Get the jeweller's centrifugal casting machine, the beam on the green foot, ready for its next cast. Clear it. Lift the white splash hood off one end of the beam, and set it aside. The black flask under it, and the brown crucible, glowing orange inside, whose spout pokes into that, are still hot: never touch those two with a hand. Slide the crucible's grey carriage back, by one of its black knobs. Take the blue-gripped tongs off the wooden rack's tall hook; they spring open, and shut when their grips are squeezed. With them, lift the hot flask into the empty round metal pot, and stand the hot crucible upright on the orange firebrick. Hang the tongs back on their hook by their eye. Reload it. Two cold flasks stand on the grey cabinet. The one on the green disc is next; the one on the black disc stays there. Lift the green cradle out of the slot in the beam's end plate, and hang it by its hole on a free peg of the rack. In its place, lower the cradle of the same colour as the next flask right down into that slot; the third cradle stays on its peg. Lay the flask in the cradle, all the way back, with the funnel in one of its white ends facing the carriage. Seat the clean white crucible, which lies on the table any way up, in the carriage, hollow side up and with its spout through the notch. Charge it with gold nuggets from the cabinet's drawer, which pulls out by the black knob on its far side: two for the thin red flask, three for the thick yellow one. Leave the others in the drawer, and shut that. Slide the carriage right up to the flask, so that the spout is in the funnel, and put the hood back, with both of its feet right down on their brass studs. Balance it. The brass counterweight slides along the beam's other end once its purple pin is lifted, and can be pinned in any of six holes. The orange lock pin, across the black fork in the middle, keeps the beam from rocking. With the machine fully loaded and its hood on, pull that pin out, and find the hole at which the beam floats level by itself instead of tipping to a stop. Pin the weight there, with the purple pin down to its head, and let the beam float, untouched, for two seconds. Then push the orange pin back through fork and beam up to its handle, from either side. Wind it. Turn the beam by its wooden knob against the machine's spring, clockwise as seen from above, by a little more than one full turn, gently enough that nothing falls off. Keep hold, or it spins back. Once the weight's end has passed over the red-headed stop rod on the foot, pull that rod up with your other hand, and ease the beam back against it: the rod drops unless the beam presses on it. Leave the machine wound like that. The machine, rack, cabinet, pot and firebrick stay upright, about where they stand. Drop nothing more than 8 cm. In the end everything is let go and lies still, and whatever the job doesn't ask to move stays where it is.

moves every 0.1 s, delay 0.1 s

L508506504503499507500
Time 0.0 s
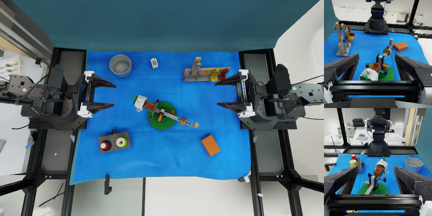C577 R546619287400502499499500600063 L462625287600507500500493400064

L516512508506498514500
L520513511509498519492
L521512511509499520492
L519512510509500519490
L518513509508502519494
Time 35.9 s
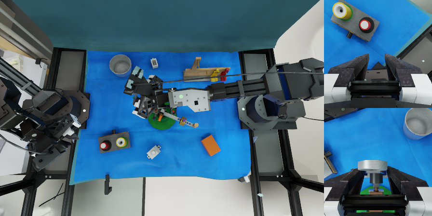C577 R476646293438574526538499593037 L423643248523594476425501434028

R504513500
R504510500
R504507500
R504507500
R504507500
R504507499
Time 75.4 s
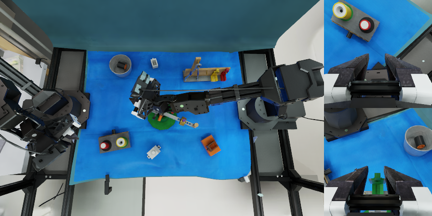C577 R470649295423556531538501592027 L423643248523594476425501434028

R502514503500500497500
R503514503500500497500
R503515502
R503514502
R504516502
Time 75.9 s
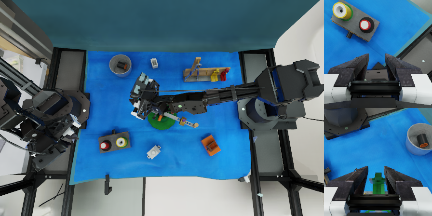C577 R469652295423557530538502593027 L423643248523594476425501434028

R504513502
R504510503
R505507503
R504508503
R504508503
R504507503
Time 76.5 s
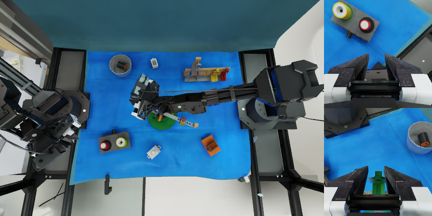C577 R469654295424557530537502593027 L423643248523594476425501434028

R504507502
R502504501
R501502500
hold
hold
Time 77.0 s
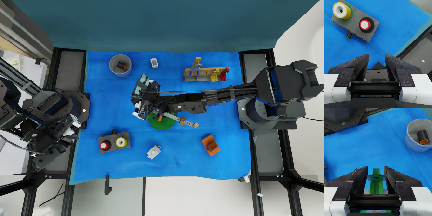C577 R470656295424558530538501593027 L423643248523594476425501434028

R501500500500501500480
R500500500500500500480
R500500499500500500490
hold
hold
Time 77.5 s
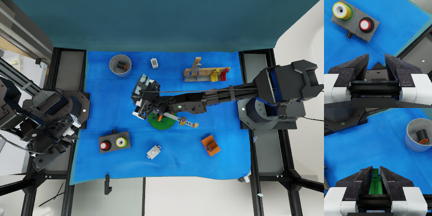C577 R470656295425558530538501592011 L423643248523594476425501434028

hold
R500492500
R500485500
R499477499
R498469499
R498463500
R498457500499501504490
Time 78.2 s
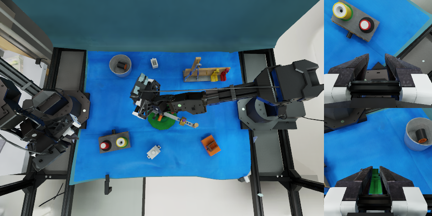C577 R471653295427561530538499593011 L423643248523594476425501434028

R512454504499505504490
R525451507500509504490
R536461510500511503490
R541478506500511502490
R542488507501511501490
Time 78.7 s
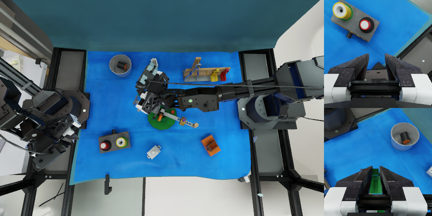C577 R481641300430560540550501587011 L423643248523594476425501434028

R528491504501507501490
R528491504501507502490
R533492506501509502490
R540492506501511501490
R527493504501507501490
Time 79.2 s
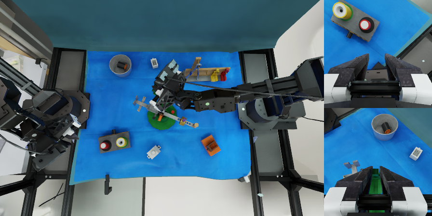C577 R496640304437560550563501578011 L423643248523594476425501434028

R528493504501507501490
R534495506501509501490
R540494508501511501490
R527495505501508500490
R527496505501508500490
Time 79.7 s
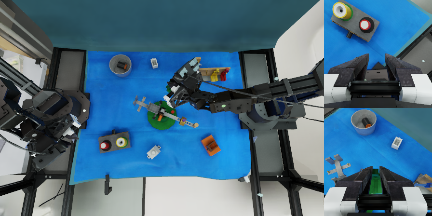C577 R510639307445559559573501568011 L423643248523594476425501434028

R533498506501509500490
R540497508501511500490
R527497505501507500490
R527498505501508500490
R533499506501510500490
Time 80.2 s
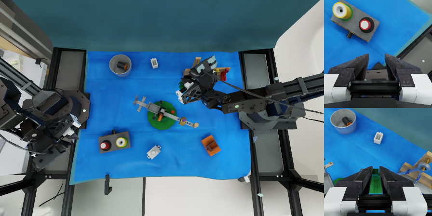C577 R523638311454559566582501557011 L423643248523594476425501434028

R540499508501512500490
R528499505501507500490
R528502506501508499490
R532505509501510499490
R539507511501512499490
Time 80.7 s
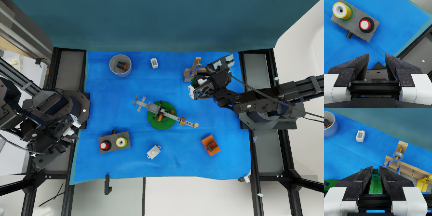C577 R536638314463559572589501545011 L423643248523594476425501434028

R526505507501508499490
R522512509501509499490
R523521513501511499490
R527527517501513499490
R519519513501508498490
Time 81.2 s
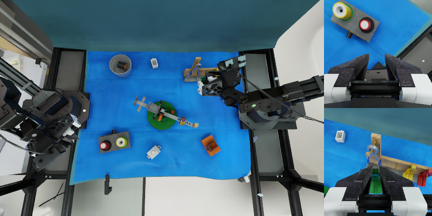C577 R549644319476559577596502528011 L423643248523594476425501434028

R514523514502507498490
R511530516502508498490
R511535518502510498490
R509527514501507497490
R507523512501505497490
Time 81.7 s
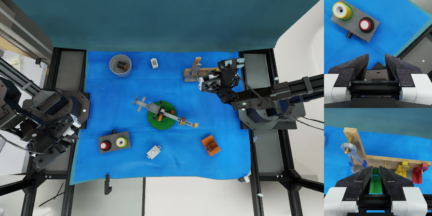C577 R554654325485559579599502517011 L423643248523594476425501434028

R507521511501505498490
R507520511502505498490
R507518509502504497490
R505515507501503497490
R505513506501503498490
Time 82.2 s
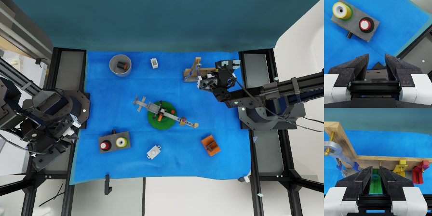C577 R556662328491559580600502510011 L423643248523594476425501434028

R505511506501502498490
R505511506501502498490
R505511506501502498490
R505510506501502497490
R504507504501502497490
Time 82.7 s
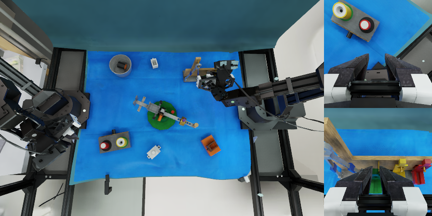C577 R557665330493559580600502507011 L423643248523594476425501434028

R504505503
R503503502
R503503502
R503503502
R503503502
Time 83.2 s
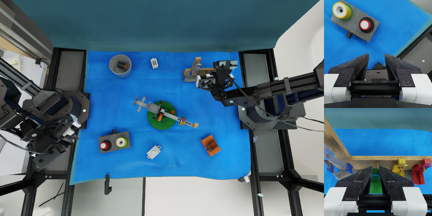C577 R557667330495560580600501506011 L423643248523594476425501434028

R503502502
hold
hold
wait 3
R500501502497499500490
R500502504494499499490
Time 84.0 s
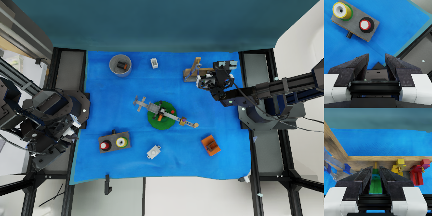C577 R558667331496559581600499506011 L423643248523594476425501434028

R500501504495500500490
R498499501
R496497499
R496496499
R496497499
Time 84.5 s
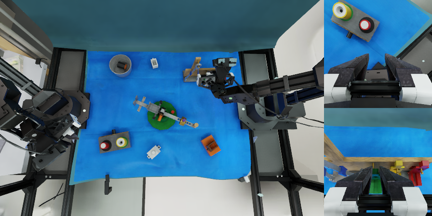C577 R559668332497562578600498505011 L423643248523594476425501434028

R495497498
R497497499
R496497499
R498499500
hold
hold
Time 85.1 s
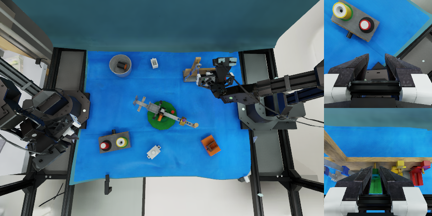C577 R558668332496563578600499505011 L423643248523594476425501434028

hold
hold
R499499499
R499499499
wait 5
R500499503
R499499506
R500500506
R500500508
R500500510
R500500509
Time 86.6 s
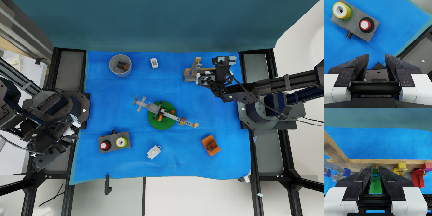C577 R557667333496563578600500506011 L423643248523594476425501434028

R501501507
R500500504
R500500503
R500500503
R500501502
hold
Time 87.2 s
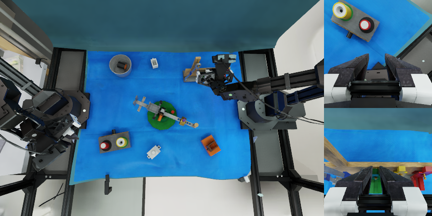C577 R557667335496563578600500506011 L423643248523594476425501434028

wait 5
R500502500
R501504501500499500490
R501505502
R502506502
R503505500
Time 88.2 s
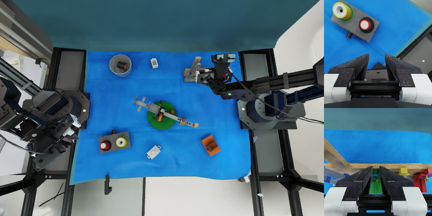C577 R556668336495563578600500506011 L423643248523594476425501434028

R503504499
R504504499500500499516
R504504499500500499516
R504503499500500499513
R504503499
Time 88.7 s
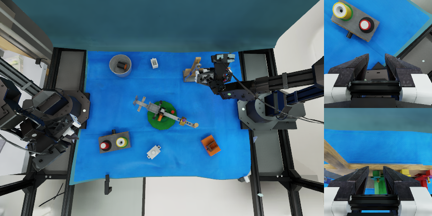C577 R556668336494563578600500507025 L423643248523594476425501434028

R503502500
R502501500
hold
R503486494497500499500
R505471488495500499500
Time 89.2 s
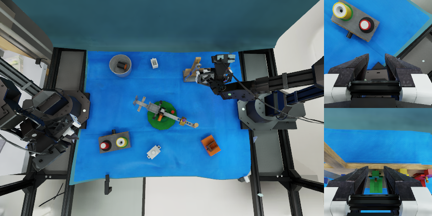C577 R558669336496563577600499507026 L423643248523594476425501434028

R507468491489501501500
R508472496484501502500
R510481502481501503500
R511486505480502503500
R509494505480502503500
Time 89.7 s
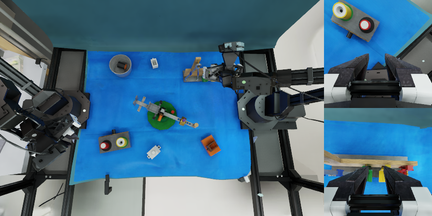C577 R563660334498578563600496508026 L423643248523594476425501434028

R507498505483502503500
R503500503487501504500
R501499502490501504500
R499499502492500503500
R499500503493500503500
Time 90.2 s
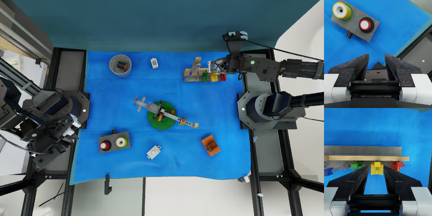C577 R569662335500590543600497506026 L423643248523594476425501434028

R498500504493500503500
R498500504493501503500
R497499504495501503500
R495497504498500503500
R494496503
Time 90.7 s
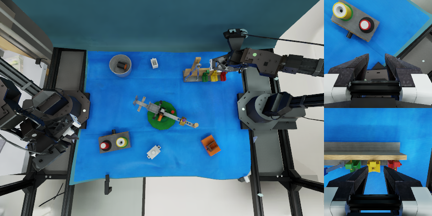C577 R571664335500594534600498505026 L423643248523594476425501434028

R494496502
R495496503
R494496503
R495496502
R497497502
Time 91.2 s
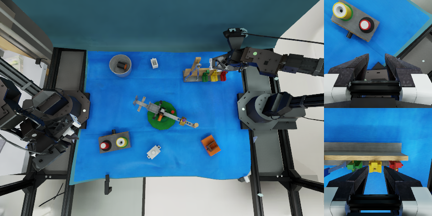C577 R570663336498594534600500506026 L423643248523594476425501434028

R498499501
hold
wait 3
R500506500500501499500
R501511500
R501513500
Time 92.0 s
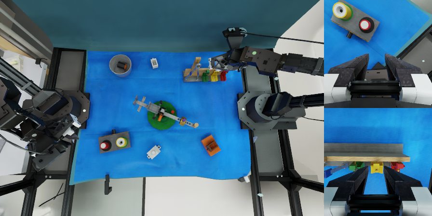C577 R568664336498594535600501505026 L423643248523594476425501434028

R503514499
R505513498499501498500
R504511498
R505510498
R505511498
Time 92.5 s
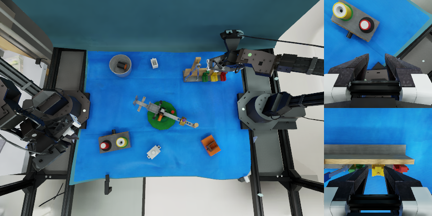C577 R568667337498594534600500505026 L423643248523594476425501434028

R505511498
R506509498
R506506498
R506505498
R505504498
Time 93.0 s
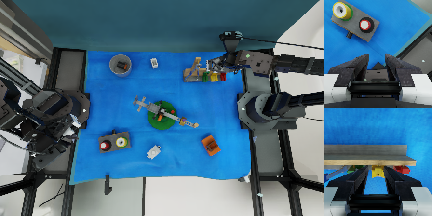C577 R568669337498594534600500506026 L423643248523594476425501434028

R505504498
R505504498
R503502499
hold
hold
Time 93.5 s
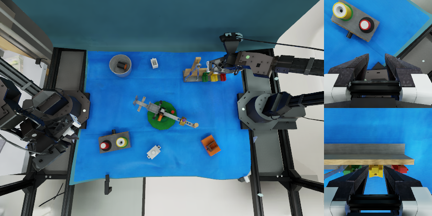C577 R569670336499594534600499505026 L423643248523594476425501434028

hold
R500500500500500500480
R500500500500500500480
R500500500500500500490
hold
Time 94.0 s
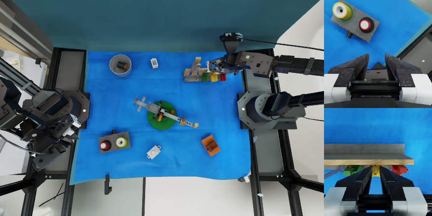C577 R569670336499594534600499505011 L423643248523594476425501434028

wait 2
R500497500
R500494500
R500494500
R498495500
R498496501
R498496501
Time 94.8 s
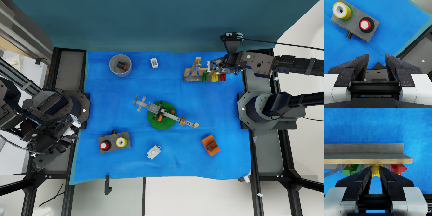C577 R570670336500594534600499504011 L423643248523594476425501434028

R498496496
R498496491
R498497488
R498498485
R500489476
R501480466
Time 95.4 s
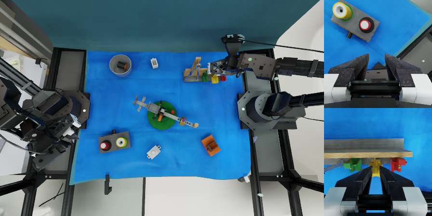C577 R570668332500594534600499503011 L423643248523594476425501434028

R493468465500496500490
R484460469500494500490
R472452479500491501490
R465448485500489501490
R462446488500488501490
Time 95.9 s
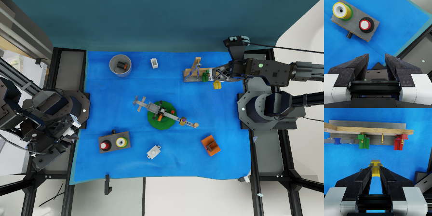C577 R563651320497594534599499512011 L423643248523594476425501434028

R461446489500488501490
R457449487500486501490
R454453486500485501490
R454465486500485501490
R456475487500486501490
